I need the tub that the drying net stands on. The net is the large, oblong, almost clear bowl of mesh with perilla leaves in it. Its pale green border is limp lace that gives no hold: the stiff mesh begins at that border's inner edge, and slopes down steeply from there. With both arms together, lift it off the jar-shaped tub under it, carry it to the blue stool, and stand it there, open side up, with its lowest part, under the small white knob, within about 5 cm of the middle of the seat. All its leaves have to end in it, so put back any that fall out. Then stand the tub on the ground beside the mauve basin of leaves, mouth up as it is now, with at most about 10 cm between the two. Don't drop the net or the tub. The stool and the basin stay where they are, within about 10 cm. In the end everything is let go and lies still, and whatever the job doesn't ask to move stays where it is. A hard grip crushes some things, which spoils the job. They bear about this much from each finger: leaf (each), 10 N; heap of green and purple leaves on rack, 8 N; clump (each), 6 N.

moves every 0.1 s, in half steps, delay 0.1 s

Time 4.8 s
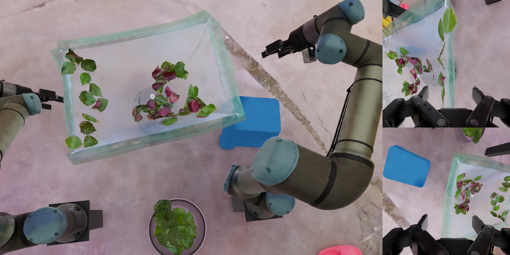C572 R591716394455589505415458468087 L382770358561578511423562487087

R413626583465478521500
R413626567468480519500
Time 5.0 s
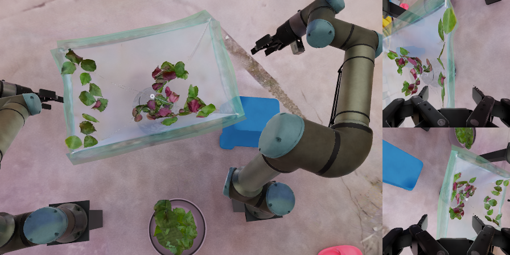C572 R584728402448585491421448467087 L382770358561578511423562487087

R418616550472482516500
R428600536477486511500
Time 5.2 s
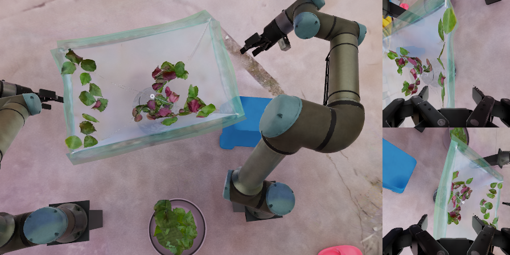C572 R576739408444580479426441468087 L382770358561578511423562487087

R445578524481490509500
R464550515489494506500
